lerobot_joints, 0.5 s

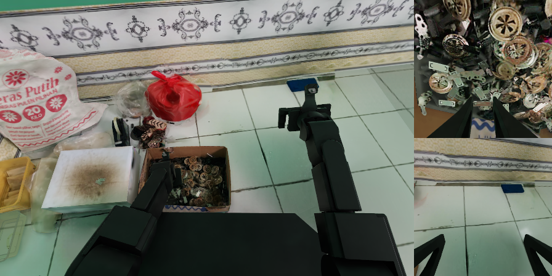R joints -6 9 -1 -90 0 1 39, 611 -277 352, 85 -10 -52, -1 -99 17, 99. L joints 8 -2 -14 55 16 20 -60, 435 168 78, 1 -1 -100, 18 -98 1, 24. Torso joints 294. Base. Camera 218 25 835, 50 0 -86, 1 -100 1
{"right_j1.pos": -6.5, "right_j2.pos": 9.4, "right_j3.pos": -0.8, "right_j4.pos": -90.5, "right_j5.pos": 0.3, "right_j6.pos": 1.5, "right_j7.pos": 39.0, "right_grip.pos": 99, "left_j1.pos": 7.5, "left_j2.pos": -1.6, "left_j3.pos": -14.4, "left_j4.pos": 55.2, "left_j5.pos": 15.8, "left_j6.pos": 19.7, "left_j7.pos": -59.5, "left_grip.pos": 24, "t1.pos": 294.1, "forward.pos": 0.0, "left.pos": 0.0, "turn_left.pos": 0.0}

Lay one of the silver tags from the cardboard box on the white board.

{"right_j1.pos": -6.5, "right_j2.pos": 9.4, "right_j3.pos": -0.8, "right_j4.pos": -90.5, "right_j5.pos": 0.3, "right_j6.pos": 1.5, "right_j7.pos": 39.0, "right_grip.pos": 99, "left_j1.pos": 5.6, "left_j2.pos": -2.7, "left_j3.pos": -14.9, "left_j4.pos": 61.4, "left_j5.pos": 14.4, "left_j6.pos": 21.3, "left_j7.pos": -65.4, "left_grip.pos": 22, "t1.pos": 294.1, "forward.pos": 0.0, "left.pos": 0.0, "turn_left.pos": 0.0}
